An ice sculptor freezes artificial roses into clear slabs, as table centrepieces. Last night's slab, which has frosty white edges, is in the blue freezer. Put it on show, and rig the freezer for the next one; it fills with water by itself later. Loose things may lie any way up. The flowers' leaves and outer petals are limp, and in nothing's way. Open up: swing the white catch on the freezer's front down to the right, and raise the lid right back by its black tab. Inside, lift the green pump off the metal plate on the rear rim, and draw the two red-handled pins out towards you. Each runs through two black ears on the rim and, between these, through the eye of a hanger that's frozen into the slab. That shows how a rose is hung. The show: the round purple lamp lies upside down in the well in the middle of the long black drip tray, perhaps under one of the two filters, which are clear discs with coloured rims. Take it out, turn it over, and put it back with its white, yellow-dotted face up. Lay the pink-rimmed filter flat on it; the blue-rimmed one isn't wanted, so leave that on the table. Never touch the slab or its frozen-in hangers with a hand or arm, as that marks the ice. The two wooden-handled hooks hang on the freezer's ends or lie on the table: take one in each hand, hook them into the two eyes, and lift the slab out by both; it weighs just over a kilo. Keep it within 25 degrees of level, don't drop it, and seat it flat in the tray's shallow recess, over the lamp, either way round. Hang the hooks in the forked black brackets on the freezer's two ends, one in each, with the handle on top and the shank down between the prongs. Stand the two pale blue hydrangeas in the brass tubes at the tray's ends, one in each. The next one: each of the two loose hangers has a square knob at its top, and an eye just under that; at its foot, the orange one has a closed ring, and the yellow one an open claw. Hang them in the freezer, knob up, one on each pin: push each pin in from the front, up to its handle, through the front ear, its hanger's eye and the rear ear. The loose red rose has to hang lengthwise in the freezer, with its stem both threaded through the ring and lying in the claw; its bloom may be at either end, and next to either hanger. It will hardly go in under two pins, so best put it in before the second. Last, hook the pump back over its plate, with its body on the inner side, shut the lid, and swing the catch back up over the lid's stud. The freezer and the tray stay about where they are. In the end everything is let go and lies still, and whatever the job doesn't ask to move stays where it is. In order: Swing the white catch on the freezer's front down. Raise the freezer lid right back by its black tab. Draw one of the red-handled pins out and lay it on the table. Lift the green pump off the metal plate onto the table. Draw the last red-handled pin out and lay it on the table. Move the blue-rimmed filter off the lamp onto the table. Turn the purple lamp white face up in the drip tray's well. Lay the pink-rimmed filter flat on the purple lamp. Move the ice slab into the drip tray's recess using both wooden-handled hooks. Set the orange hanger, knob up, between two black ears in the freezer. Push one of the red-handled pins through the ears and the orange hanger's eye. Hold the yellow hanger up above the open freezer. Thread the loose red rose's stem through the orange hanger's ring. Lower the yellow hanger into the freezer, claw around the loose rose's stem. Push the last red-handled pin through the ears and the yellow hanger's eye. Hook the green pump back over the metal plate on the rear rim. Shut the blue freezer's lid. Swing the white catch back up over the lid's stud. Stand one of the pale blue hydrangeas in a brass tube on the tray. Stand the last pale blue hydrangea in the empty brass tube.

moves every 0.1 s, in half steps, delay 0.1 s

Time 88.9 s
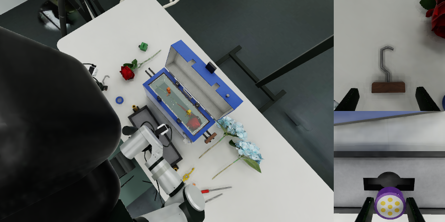C577 R482706259511599507557500418045e514633205 L402710337516588545594499467082e355614277

hold
R504510505
R511518513
R510512510
R509514509
R509522509
